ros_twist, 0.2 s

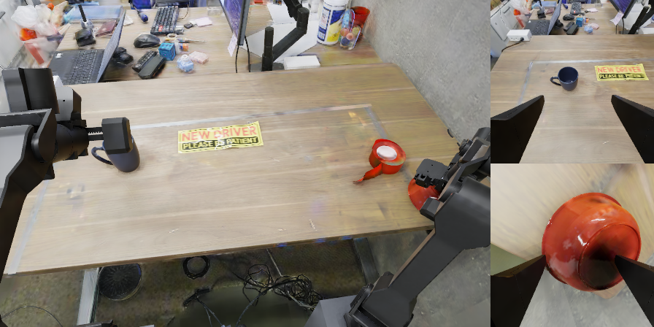R 260 -554 47, 22 -25 -94, 62 -71 33, 86. L 349 252 289, 76 -1 -65, -1 -100 0, 86. Camera -120 15 723, 64 -9 -76, -14 -99 0

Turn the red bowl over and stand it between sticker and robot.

right_twist: {linear: {x: -0.022, y: 0.022, z: -0.005}, angular: {x: -0.03, y: -0.03, z: 0.00}}
right_gripper: {position: 0.086}
left_twist: {linear: {x: 0.000, y: 0.000, z: 0.000}, angular: {x: 0.00, y: 0.00, z: 0.00}}
left_gripper: {position: 0.086}
